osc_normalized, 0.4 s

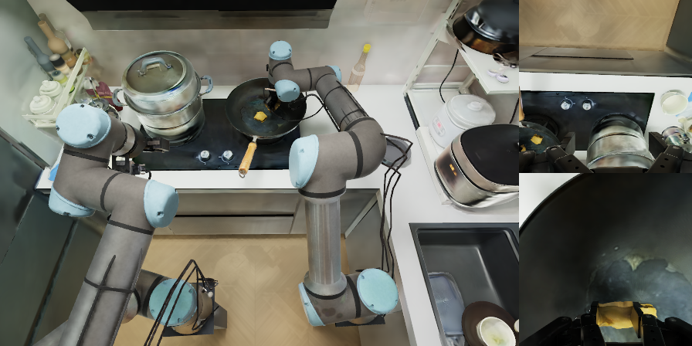R 768 -62 133, 13 0 -99, -72 69 -9, 42. L 370 338 412, 46 1 -89, 1 100 2, 88. Camera -97 48 1067, 50 -2 -87, -5 -100 0

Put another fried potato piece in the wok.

[-0.005, -0.006, 0.008, -0.004, -0.003, 0.000, 0.37, 0.000, 0.000, 0.000, 0.000, 0.000, 0.000, -1.00]
